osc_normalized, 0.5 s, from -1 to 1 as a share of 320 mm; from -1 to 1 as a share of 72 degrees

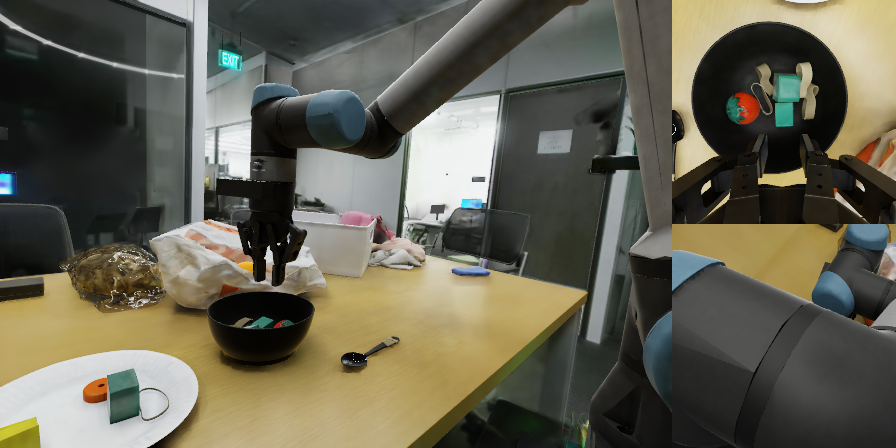R 523 134 118, 0 0 -100, 98 19 0, 30. Camera 95 492 276, 62 -77 -12, -77 -63 7

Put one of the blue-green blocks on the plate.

[0.002, -0.003, -0.081, 0.000, 0.000, 0.000, 0.29]
